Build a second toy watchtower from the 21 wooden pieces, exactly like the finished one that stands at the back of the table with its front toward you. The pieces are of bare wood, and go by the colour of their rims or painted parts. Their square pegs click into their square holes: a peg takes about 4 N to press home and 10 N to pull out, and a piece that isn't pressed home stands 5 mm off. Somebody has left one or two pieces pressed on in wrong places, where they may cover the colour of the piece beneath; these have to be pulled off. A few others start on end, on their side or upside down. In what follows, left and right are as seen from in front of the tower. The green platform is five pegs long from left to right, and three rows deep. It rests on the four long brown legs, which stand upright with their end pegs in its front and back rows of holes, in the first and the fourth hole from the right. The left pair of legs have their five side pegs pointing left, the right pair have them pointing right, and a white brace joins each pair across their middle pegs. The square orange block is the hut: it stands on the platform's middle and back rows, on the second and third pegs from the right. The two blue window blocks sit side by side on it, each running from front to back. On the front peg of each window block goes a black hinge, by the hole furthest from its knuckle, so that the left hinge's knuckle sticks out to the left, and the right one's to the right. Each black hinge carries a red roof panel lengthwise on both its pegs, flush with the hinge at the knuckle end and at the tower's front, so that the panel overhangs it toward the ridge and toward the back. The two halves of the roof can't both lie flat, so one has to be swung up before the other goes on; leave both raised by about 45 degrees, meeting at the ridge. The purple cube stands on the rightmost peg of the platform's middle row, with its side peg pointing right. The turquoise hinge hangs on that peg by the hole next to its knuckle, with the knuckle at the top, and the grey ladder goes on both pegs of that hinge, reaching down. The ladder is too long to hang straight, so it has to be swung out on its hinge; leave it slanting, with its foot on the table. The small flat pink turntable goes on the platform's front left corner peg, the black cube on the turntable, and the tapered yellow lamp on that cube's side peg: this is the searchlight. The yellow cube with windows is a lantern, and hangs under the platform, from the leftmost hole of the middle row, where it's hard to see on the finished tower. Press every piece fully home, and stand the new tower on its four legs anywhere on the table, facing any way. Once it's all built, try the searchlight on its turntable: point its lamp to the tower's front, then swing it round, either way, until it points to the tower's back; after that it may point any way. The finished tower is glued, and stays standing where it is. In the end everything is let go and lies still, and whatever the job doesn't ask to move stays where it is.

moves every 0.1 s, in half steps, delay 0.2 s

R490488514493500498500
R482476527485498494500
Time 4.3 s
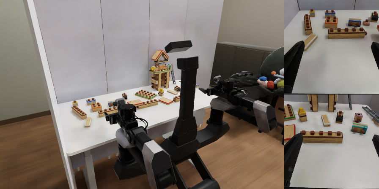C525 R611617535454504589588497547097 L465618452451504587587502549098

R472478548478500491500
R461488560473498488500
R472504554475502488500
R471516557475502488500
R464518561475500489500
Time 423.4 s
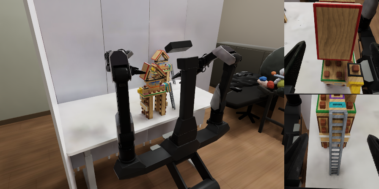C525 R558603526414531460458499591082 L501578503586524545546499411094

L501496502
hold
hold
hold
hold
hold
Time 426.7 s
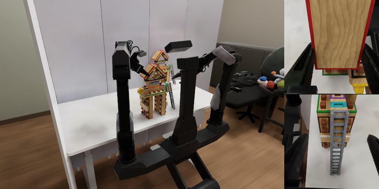C525 R558603526414531460458499591082 L509586508572560535543500410063

R498560501507500485481 L500498500502500499521
R497568497505498484488 L500500500500500500518
R496570495502496482494
R496576495506496481495
R496570495504496482500
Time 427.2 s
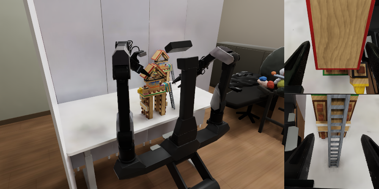C525 R557613527416540463459498591064 L509585508572560535543500410082

R496570493504494482500 L487490492
R496576493506496481500 L473480484
R496572493502496482500 L468474486500496500500
R499542490498496488500 L459494480500490500478
R498516494498498494500 L452518472500488500478
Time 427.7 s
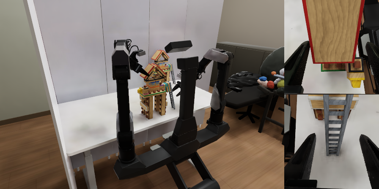C525 R557630528424555465457498590060 L507583505572560534542500409082

R498504494 L452542464496484501460
R499500496 L457548462496484501467
R499498496 L464550464496486501480
L476532479496492501495
L482526483498494501469
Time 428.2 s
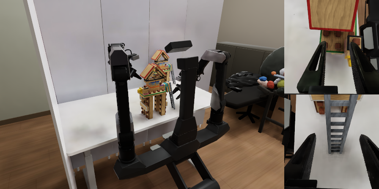C525 R557634527426558464457500590060 L497590499568561540551500414033

L482526485500492500469
L482528483498492501482
L485520486498494501500
L486518490
L489514491500494500500
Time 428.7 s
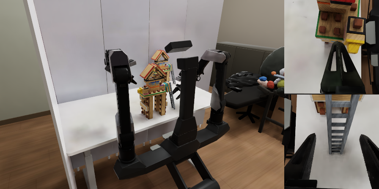C525 R556634527426558464456500590060 L493596495565563543555500417000

L491512492
L491512492
L491512492498496501500
L491512492
L494506496
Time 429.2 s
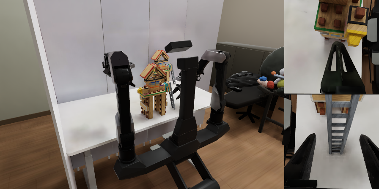C525 R556634527426557464456500590060 L491600493564563544557500418000

L496502499
hold
hold
R493512498500498500500
R486526496
R485534494
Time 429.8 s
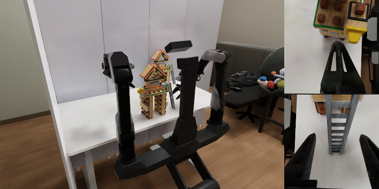C525 R556633527426557464456500590060 L490601492564563545558499418000

R489536491
R491528492
R496524493
R497522492
R498518494
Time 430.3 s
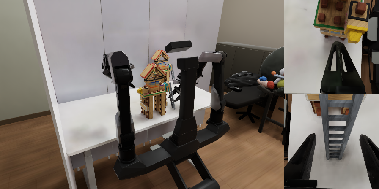C525 R553638526426557464456499590060 L490601492563563545558499419000

R499512496499498498460
R499506498499498498460
R500504500499498498460
R500504500499500498470
R500504500500500500469
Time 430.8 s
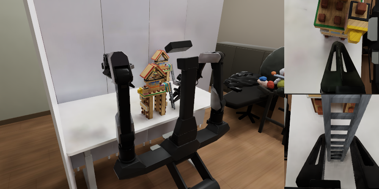C525 R553641525427557463455500589031 L490601492563563545558499419000

R500504500500500500469
R504500505502500499490
R507498508503500497490
R509498508
R508500506503500497490
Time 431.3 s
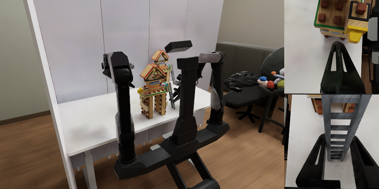C525 R553641525427558463455500589031 L490601492563563545558499419000

R506500504
R503498503
R503498503
hold
hold
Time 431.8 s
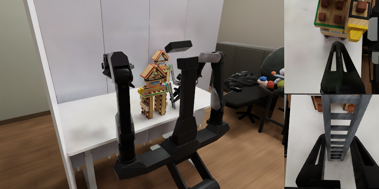C525 R554641526428559464454500589031 L490601492563563545558499419000

hold
hold
hold
hold
hold
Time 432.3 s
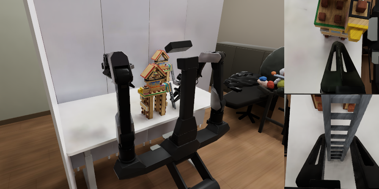C525 R554641526429560464454499589031 L490601492563563545558499419000

R501500502
R503500501501500497490
hold
hold
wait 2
R499502496498500501490
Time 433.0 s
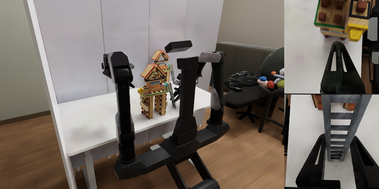C525 R554641526429561464454499589031 L490601492563563545558499419000

R496504493495500504490
R496504495497500503521
R497502497498498501521
R499502498498498501518
hold
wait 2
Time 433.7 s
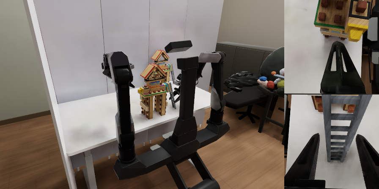C525 R554641526428559463454499589050 L490601492563563545558499419000

hold
hold
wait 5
R513484506 L520516510500498500500
R521470512 L534528520500496500500
R521462518 L545532514
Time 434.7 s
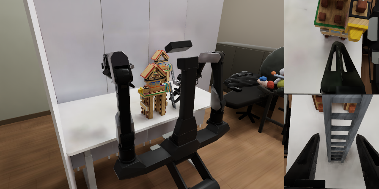C525 R554641526428559462454500589050 L490601493563563546559500420000

R514468516 L534522507
R513472514 L519510500
R515474512 L508502497
R513474513 L504500499
R510478511 L504502499
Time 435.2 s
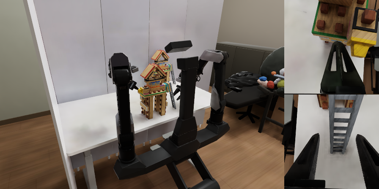C525 R559635528429559462453501588050 L496606496562563547560500420000

R510482511 L504502499
R510484509 L504502499
R510484509
R509482508
R506486506
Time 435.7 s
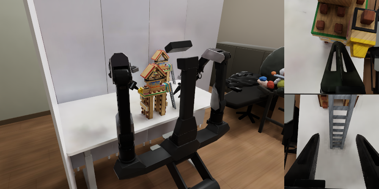C525 R561632529429559462453501588050 L496606496562563546560500420000

R502490506
R501494504
R501496502
hold
hold
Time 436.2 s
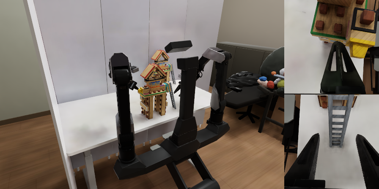C525 R562630530428559462454501589050 L496606496562563546560500420000

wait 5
L497500503
L494500506
L499500496
L504498488
L507498485
L506498485
L507500478
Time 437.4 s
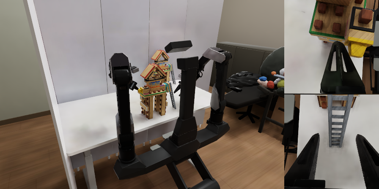C525 R562630530428559463454500589050 L496606495562563546560499420000

L507500470
L512500466
L517500469
L522502471
L523502475
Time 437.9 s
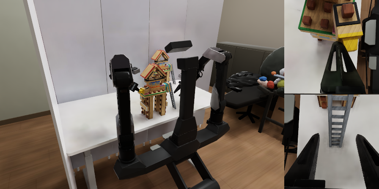C525 R562630530428559463454500589050 L498606489562563547560500420000

L526500478
L528500482
L521500488
L519500494
L518500496
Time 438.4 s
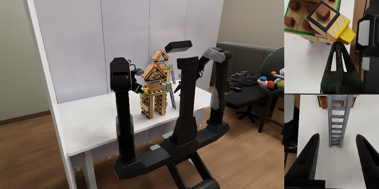C525 R562630530428559463454500589050 L504606484562563547561499420000

L518500496
L516500497
L512500498
L513500500
L515500499
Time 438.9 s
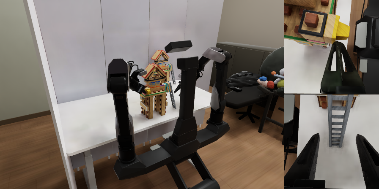C525 R562630530428559463454500589050 L507606483562563546560500420000

L511500501
L506498498
hold
hold
hold
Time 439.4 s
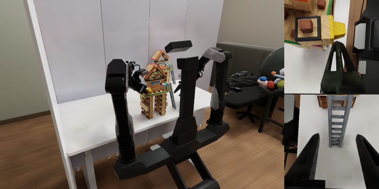C525 R562630530428559463454500589050 L509606483562563546560500420000

hold
L494500496
L489500491
L500486481500496500500
L514472474498490501500
L543472471500486500500
L564478472501484502500
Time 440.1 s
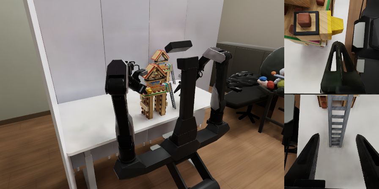C525 R562630530428559463454500589050 L509605481560564547563498422000

L554490477
L555498481500494500500
L552508493494474502500
L557508493494476502500
L546510503493476504500
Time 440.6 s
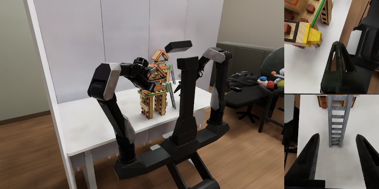C525 R562630530428559463454500589050 L518602477549565557577498436000

L527504516493470504500
L517506519493468504500
L508506525493466504500
L503506527491466505500
L498506530491466505500
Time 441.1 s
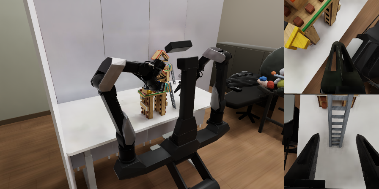C525 R562630530428559463454500589050 L525604480530570565592497461000

L494506532493466504500
L491506530493468504500
L491504529493472504500
L492504526494476502500
L495502516498486501500
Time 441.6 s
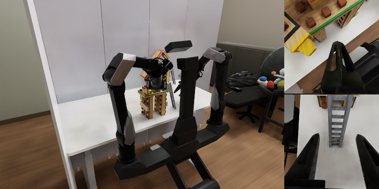C525 R562630530428559463454500589050 L523605486508575566599498490000

L494502513499490503500
L492502513497486503500
L491500518496484501500
L491502518496484501500
L489502518496484501500
